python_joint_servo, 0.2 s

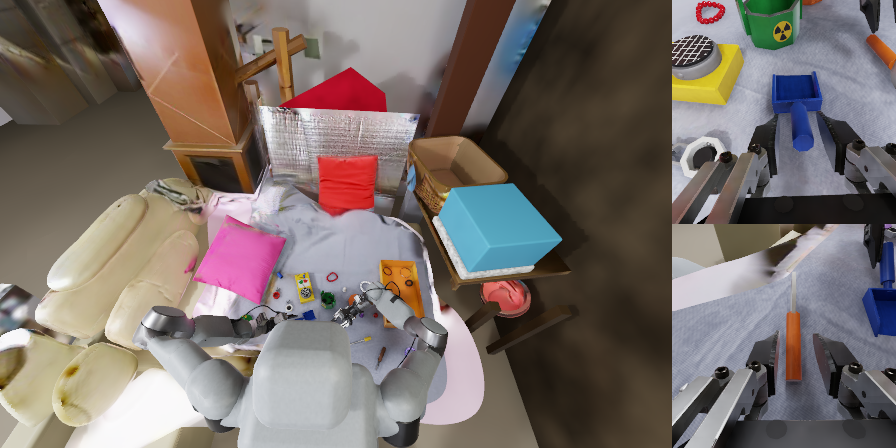R joints -14 58 -50 59 27 26 -73, 355 -23 41, -41 71 -57, 85 52 3, 30. L joints -7 -32 104 -93 -59 -25 2, 392 146 36, 41 -69 -59, -86 -51 0, 31. Camera -60 -49 1330, 65 2 -76, 5 -100 2
right.servo_j([-0.246, 1.008, -0.874, 1.023, 0.469, 0.462, -1.277])
right.gripper.move(0.030)
left.servo_j([-0.121, -0.564, 1.813, -1.620, -1.031, -0.441, 0.039])
left.gripper.move(0.031)

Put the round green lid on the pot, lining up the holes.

right.servo_j([-0.247, 1.006, -0.874, 1.026, 0.468, 0.462, -1.275])
right.gripper.move(0.032)
left.servo_j([-0.126, -0.558, 1.813, -1.625, -1.030, -0.434, 0.045])
left.gripper.move(0.033)
